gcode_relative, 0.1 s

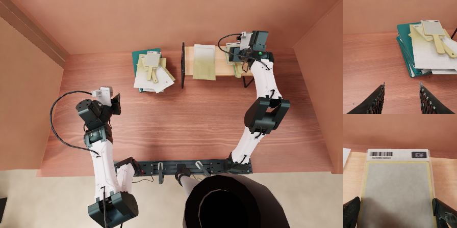R 580 -312 201, 70 4 -71, 5 -100 0, 74. L 329 305 243, 89 -12 -44, -13 -99 0, 40. Camera 16 35 900, 31 1 -95, -2 -100 -2

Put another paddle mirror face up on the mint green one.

T1 G91 G1 X-0.3 Y0.0 Z-0.4 A0.0 B0.0 C0.0 S33.3
T2 G91 G1 X0.0 Y0.0 Z0.0 A0.0 B0.0 C0.0 S39.4
